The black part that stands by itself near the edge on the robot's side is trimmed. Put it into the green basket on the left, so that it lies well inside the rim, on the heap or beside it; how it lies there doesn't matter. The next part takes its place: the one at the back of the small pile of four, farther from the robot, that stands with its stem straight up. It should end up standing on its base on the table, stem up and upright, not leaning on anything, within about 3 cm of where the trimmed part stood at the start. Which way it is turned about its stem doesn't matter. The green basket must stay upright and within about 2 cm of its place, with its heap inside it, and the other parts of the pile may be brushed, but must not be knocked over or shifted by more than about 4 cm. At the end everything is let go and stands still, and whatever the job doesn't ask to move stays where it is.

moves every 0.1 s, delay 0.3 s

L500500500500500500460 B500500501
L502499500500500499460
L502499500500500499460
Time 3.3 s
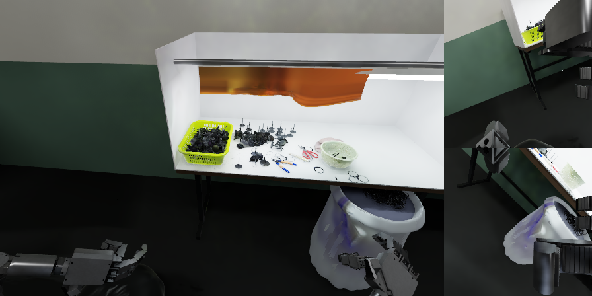C534 R612670344481567572402493480124e608637240 L403675351466546582593508535129e388632260 E500534

L501500500500500500460
L501500500500500500507
L502499500500500499491
L501500500500500499495
hold
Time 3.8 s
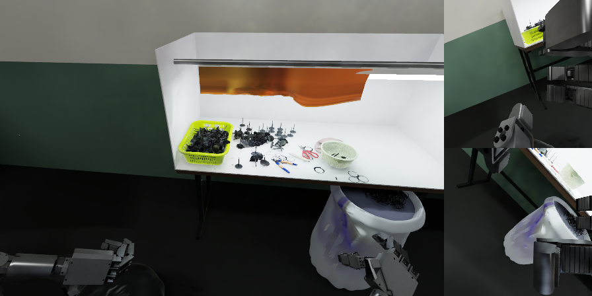C534 R612670344481567572402493480124e608637240 L403675351465546582593508535038e388632260 E500534

hold
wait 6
L499500501501500501500e499500500
L494499506503501505500e497499500
L488500511505502509500e493498501
L481498516508502514500e490497501
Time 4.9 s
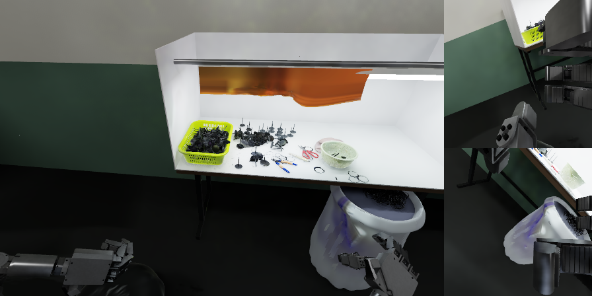C534 R612670344481567572402493480124e608637240 L403675352466546582593508535028e388632260 E500534

L475496521512503518500e487496501
L471493526514506522500e483495502
L468489529516507527500e479493503
L466483531518509530500e478492501
L465477533520512533500e475490502
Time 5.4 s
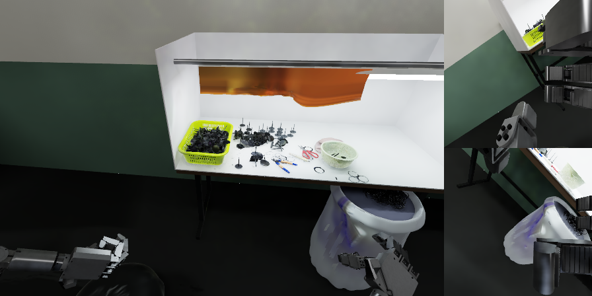C534 R612670344481567572402493480124e608637240 L394675359462524589591525532028e383631260 E500534

L467471533521514535500e474488502
L471465532522517539500e473486501
L477460530522519542500e472484501
L483456528523522544500e470481501
L491455524522525546500e469478500
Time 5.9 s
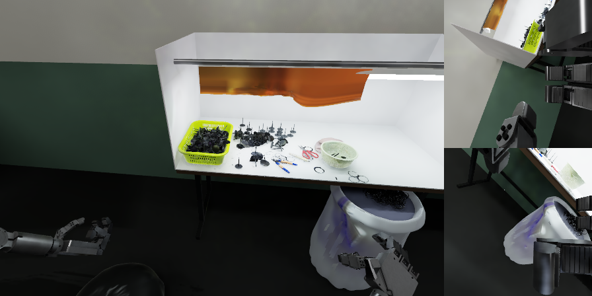C534 R612670344481567572402493480124e608637240 L377663376486471595570565530028e371625262 E500534

L499456517521526548500e469476499
L507458511520527549500e470474498
L513465504519529549500e471472497
L517472497518529549500e473471496
L519479490517530550500e474469495
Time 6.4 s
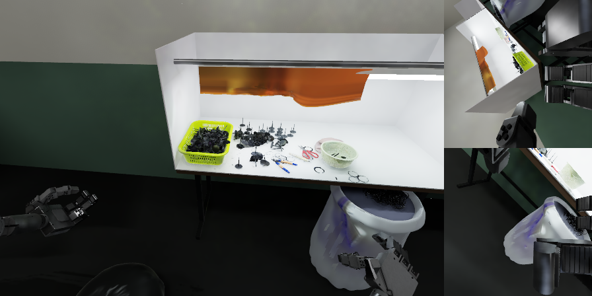C534 R612670344481567572402493480124e608637240 L372640388562458566516589542028e355614262 E500534

L520487484516530549500e476468494
L518494479515529547500e478467493
L515501475513528545500e480467493
L512506470513529544500e482466492
L509509467512528541500e484467491
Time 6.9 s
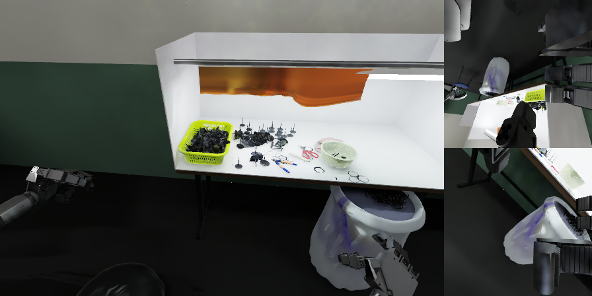C534 R612670344481567572402493480124e608637240 L382629384596526512473564572028e341598259 E500534

L506511466511527538500e487468490
L502512466510526535500e489470490
L499512466510524531500e491472490
L497512467509522527500e493475490
L499510467506520521500e495475491
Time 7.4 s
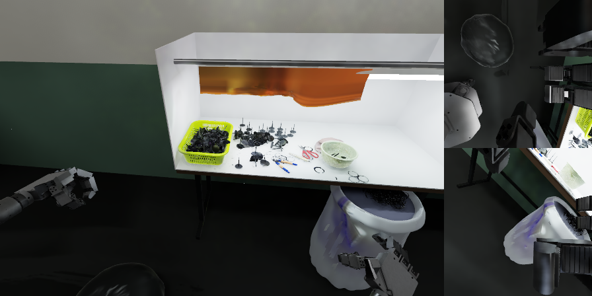C534 R612670344481567572402493480124e608637240 L387633367547587485484525596028e333580255 E500534

L498509470505517519500e496479492
L497506475505515516500e497483493
L497506479503512511500e498487494
L498504485502509508500e499491496
L500503491501505505500e499495498
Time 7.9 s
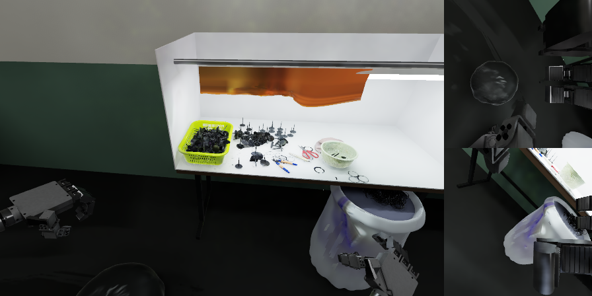C534 R612670344481567572402493480124e608637240 L386638351499600490514510599028e330568250 E500534

L500502496e500498499
hold
hold
hold
hold
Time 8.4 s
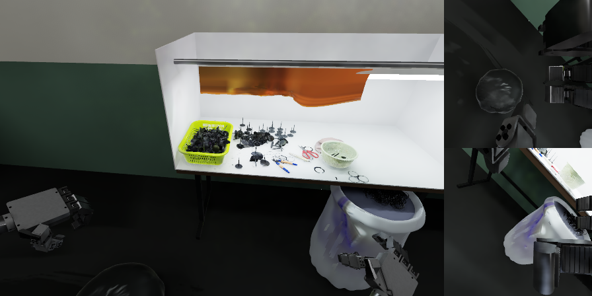C534 R612670344481567572402493480124e608637240 L385640346488599494524509597028e329564249 E500534

B505498495
B509497490
B514495486
B517494484
B519493482
B519493482
B519492481
B519492481
B519493481
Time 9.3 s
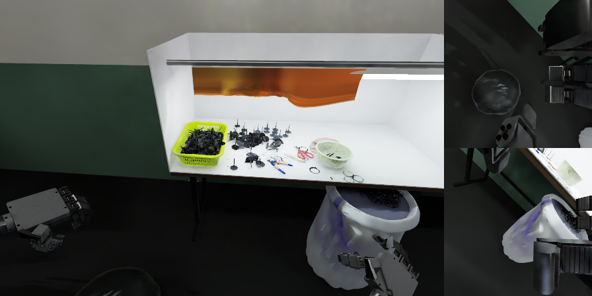C534 R612673338482567572402493482124e606640234 L385642343488599494525509596028e328567247 E500534

B519493481
B519493481
B519493482
B519493482
B519493482
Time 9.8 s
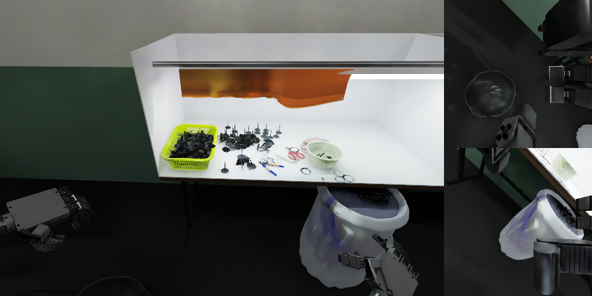C534 R613668343481567572402493480124e608635239 L386638346488599494524509597028e330562249 E500534

B519493481
B520493481
B520493481
B520493481
B519493481
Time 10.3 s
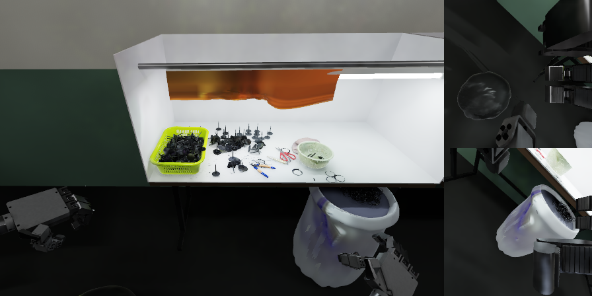C533 R613668344481567572402493481124e608635240 L386638348488599494525509597028e330562251 E500534

B519493481
B519493481
B519493482
B519493482
B519493481
